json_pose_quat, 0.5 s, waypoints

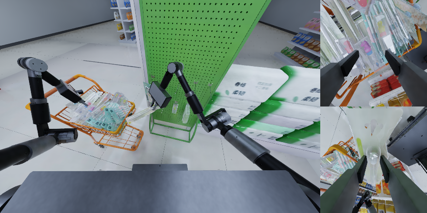R 541 49 874, -10 38 -92, -83 -54 -13, 21. L 569 528 890, 11 -14 -98, -66 -75 3, 48. Base. Camera 145 0 1358, 64 0 -77, 0 -100 0
{"right": {"position": [0.541, 0.049, 0.874], "rotation": [0.148, -0.865, 0.458, 0.138], "gripper": 0.021}, "left": {"position": [0.569, 0.528, 0.890], "rotation": [0.045, 0.933, -0.348, 0.076], "gripper": 0.048}, "base": [0.000, 0.000, 0.000]}

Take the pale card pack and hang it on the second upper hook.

{"right": {"rotation": [0.148, -0.866, 0.458, 0.137], "gripper": 0.015}, "left": {"position": [0.546, 0.608, 0.904], "rotation": [0.017, 0.974, -0.208, 0.088]}, "base": [0.000, 0.000, 0.002]}
